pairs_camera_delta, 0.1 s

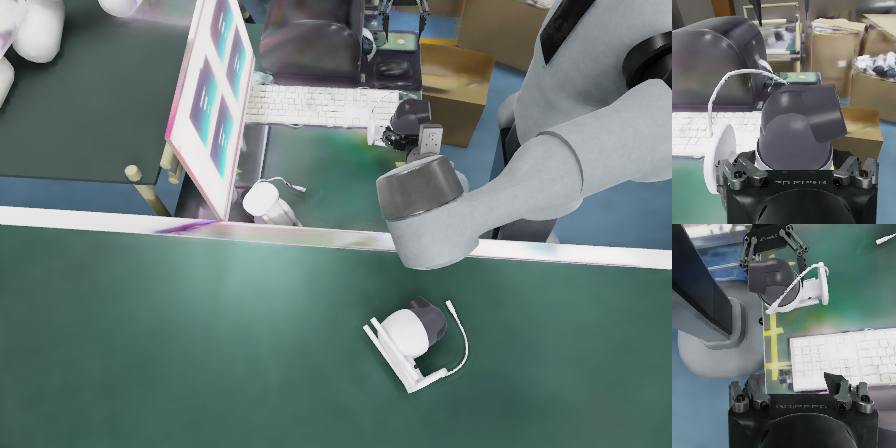R 161 -443 1037, 6 70 71, -99 -7 15, 71. L 172 -241 1069, -5 -56 83, 100 0 6, 87. Camera 947, 0 -46 -89

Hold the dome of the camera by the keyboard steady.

R: position x=+0 y=+0 z=+0 rotation rx=+0.1 ry=+0.0 rz=+0.1 grip=-1 | L: position x=+2 y=-4 z=+9 rotation rx=+0.6 ry=+1.0 rz=-0.4 grip=-17
